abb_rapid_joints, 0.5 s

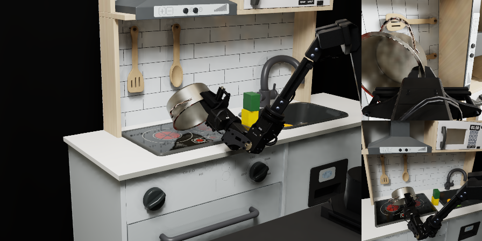R joints 44 15 45 -143 93 71, 314 172 99, 90 4 44, -44 -3 90, 8. Camera -551 849 355, 79 -55 -27, -58 -82 0
MoveAbsJ [44.4,15.4,45.0,-143.3,92.9,71.3], vmax, fine, tool0;
g_MoveTo 8.0;

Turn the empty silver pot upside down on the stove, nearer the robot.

MoveAbsJ [43.1,15.8,46.1,-144.7,93.1,70.5], vmax, fine, tool0;
g_MoveTo 0.0;
